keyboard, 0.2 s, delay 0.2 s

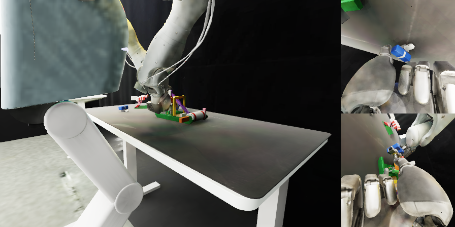R -59 114 851, -30 22 93, -34 -93 11, 31, tips -38 -76 202, -33 -111 201, -18 -75 101, 2 -78 93, 20 -85 82. L 32 171 1134, 33 94 -1, 6 -1 100, 75, tips -57 59 199, -58 147 199, -21 77 100, 0 79 94, 18 86 83. Camera 200, 0 19 98, 100 0 0

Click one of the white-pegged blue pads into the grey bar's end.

L> f2 z3
